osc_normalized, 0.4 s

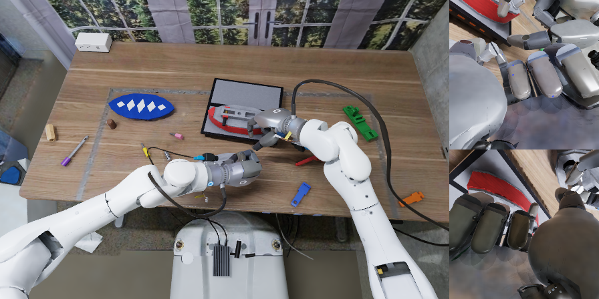R 496 -92 114, -14 22 -96, -99 -11 12, 32, tips -68 -143 227, -67 -186 228, -31 -144 132, -12 -150 120, 3 -158 114. L 460 -66 93, 91 -18 -37, -19 -98 3, 16, tips -63 152 219, -63 177 220, -29 146 128, -12 151 120, 5 160 111. Camera 121 -9 855, 42 1 -91, 0 -100 -2

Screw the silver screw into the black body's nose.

[0.000, 0.000, 0.000, 0.000, 0.000, 0.000, 0.36, 0.000, 0.000, 0.000, 0.000, 0.000, 0.000, 0.000, 0.000, 0.000, 0.000, 0.000, 0.000, 0.000, 0.000, 0.000, 0.000, -0.001, -0.010, 0.000, 0.000, 0.000, 1.00, 0.000, 0.000, 0.000, 0.000, 0.000, 0.000, 0.000, 0.000, 0.000, 0.000, 0.000, 0.000, 0.000, 0.000, 0.000]
